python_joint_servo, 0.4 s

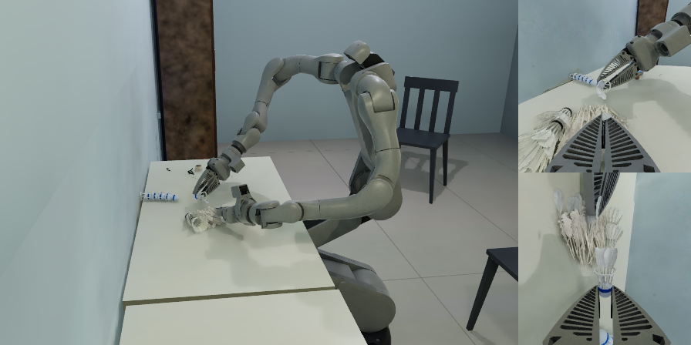R joints 22 -58 -137 -115 3 -16 -14, 587 -69 55, 65 55 -53, 50 22 84, 20. L joints 77 28 4 -96 -11 5 -54, 513 62 41, 47 -83 -31, -88 -48 -4, 2. Camera 543 1784 816, -10 -93 -34, -99 10 0
right.servo_j([0.382, -1.020, -2.393, -2.008, 0.055, -0.284, -0.245])
right.gripper.move(0.020)
left.servo_j([1.351, 0.495, 0.073, -1.677, -0.191, 0.082, -0.949])
left.gripper.move(0.002)

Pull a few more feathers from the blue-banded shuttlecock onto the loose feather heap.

right.servo_j([0.264, -1.036, -2.367, -1.979, 0.014, -0.276, -0.409])
right.gripper.move(0.000)
left.servo_j([1.348, 0.493, 0.074, -1.673, -0.190, 0.082, -0.950])
left.gripper.move(0.020)
